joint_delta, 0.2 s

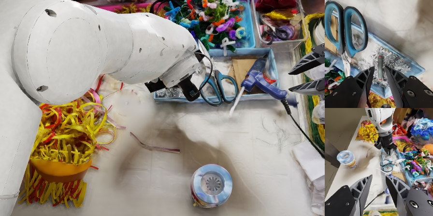R joints -44 -21 47 -83 27 6 85, 404 -273 212, 0 67 -74, 100 0 0, 32. L joints 166 105 -111 -72 -46 3 -21, 490 -41 37, 28 -10 -95, -54 80 -24, 26. Camera 93 -20 812, 37 2 -93, 5 -100 0

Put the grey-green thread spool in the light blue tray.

L447491482462491495486502
